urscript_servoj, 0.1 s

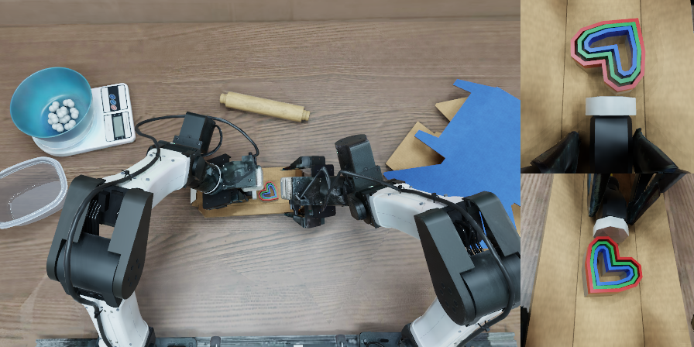R joints 20 104 41 8 -40 -69, 312 -34 39, 20 75 -64, 94 4 34, 90. L joints -15 112 61 -27 33 69, 322 65 17, 1 -56 -83, -100 -4 2, 29. Camera 26 22 900, 36 0 -93, -2 -100 -1
servoj([0.3449, 1.8161, 0.7112, 0.1425, -0.6965, -1.2068]) # right
rq_move(3) # right
servoj([-0.2691, 1.9628, 1.0564, -0.4775, 0.5765, 1.1993]) # left
rq_move(174) # left

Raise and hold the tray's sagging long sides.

servoj([0.3138, 1.8602, 0.8071, 0.0534, -0.7349, -1.2099]) # right
rq_move(1) # right
servoj([-0.2687, 1.9691, 1.0462, -0.4840, 0.5641, 1.2027]) # left
rq_move(176) # left
